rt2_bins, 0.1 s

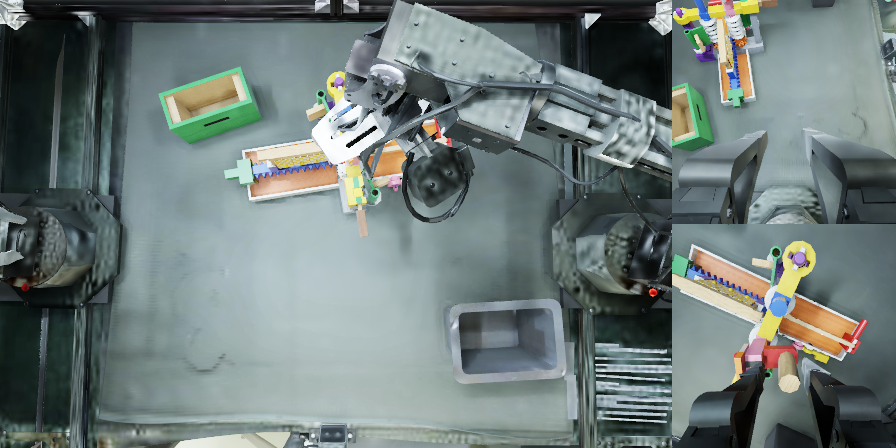R 147 -48 219, 0 0 -100, 56 -83 0, 32. L 7 313 322, -1 -70 -72, -100 1 0, 26. Camera -5 -7 717, 7 1 -100, 1 -100 0

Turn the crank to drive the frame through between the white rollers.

0 128 128 126 127 128 128 127 128 128 128 128 128 128 151
